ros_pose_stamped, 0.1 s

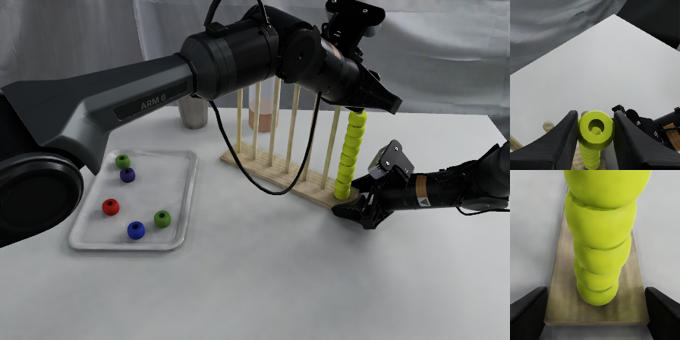R 432 -176 12, 39 72 -58, 87 -49 -2, 71. L 429 -154 234, 59 -58 -57, -70 -72 1, 27. Camera -62 -20 513, 74 3 -67, 5 -100 2
right_pose: {position: {x: 0.4318, y: -0.1756, z: 0.0116}, orientation: {x: -0.769, y: -0.443, z: -0.393, w: 0.239}}
right_gripper: {position: 0.0710}
left_pose: {position: {x: 0.4292, y: -0.1538, z: 0.2340}, orientation: {x: 0.821, y: -0.332, z: 0.429, w: 0.177}}
left_gripper: {position: 0.0271}

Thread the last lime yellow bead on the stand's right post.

right_pose: {position: {x: 0.4319, y: -0.1758, z: 0.0117}, orientation: {x: -0.770, y: -0.442, z: -0.393, w: 0.239}}
right_gripper: {position: 0.0627}
left_pose: {position: {x: 0.4390, y: -0.1554, z: 0.2396}, orientation: {x: 0.821, y: -0.329, z: 0.433, w: 0.174}}
left_gripper: {position: 0.0119}
